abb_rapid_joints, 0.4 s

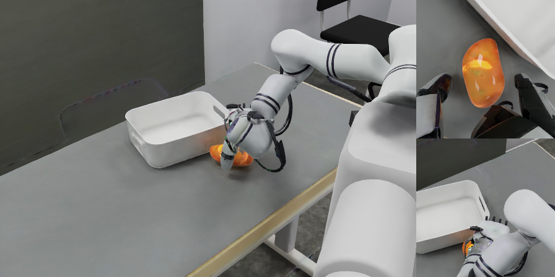R joints 75 -75 -26 -84 -140 -117 146, 333 217 41, 10 2 -99, 82 -57 7, 95, tips 38 8 149, 41 131 158, 11 69 89, -8 71 85, -27 74 81. Camera -651 618 802, 78 -26 -56, -31 -95 1
MoveAbsJ [75.2,-74.6,-26.2,-84.3,-139.7,-117.4,146.4], vmax, fine, tool0;
g_MoveTo 95.0;
Set_thumb [38.3,7.9,149.3];
Set_index [41.4,130.5,157.7];
Set_middle [10.6,69.1,89.2];
Set_ring [-8.3,71.1,84.6];
Set_little [-27.4,74.1,81.1];

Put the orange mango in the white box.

MoveAbsJ [74.2,-75.9,-29.0,-81.8,-138.6,-114.5,148.4], vmax, fine, tool0;
